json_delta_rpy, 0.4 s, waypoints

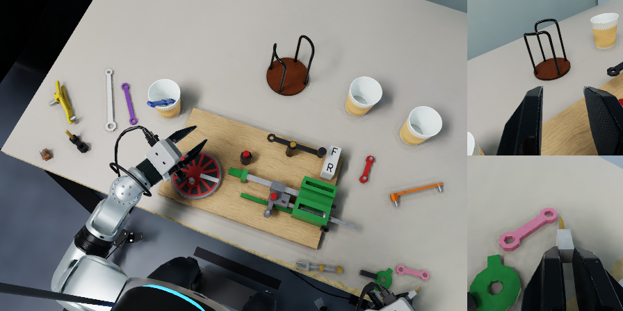R 223 -353 38, 79 -50 -36, -52 -85 3, 8. L 314 147 159, 92 -38 -9, -39 -88 -25, 28. Camera 61 -52 944, 30 14 -94, 43 -90 0

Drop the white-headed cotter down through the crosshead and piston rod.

{"right": {"position": {"x": 17.1, "y": 76.7, "z": 99.1}, "rotation": {"roll": -8.9, "pitch": 10.0, "yaw": 14.0}, "grip": 0.00}, "left": {"position": {"x": 0.1, "y": 0.0, "z": 0.2}, "rotation": {"roll": 0.0, "pitch": 0.1, "yaw": 0.0}, "grip": 0.37}}
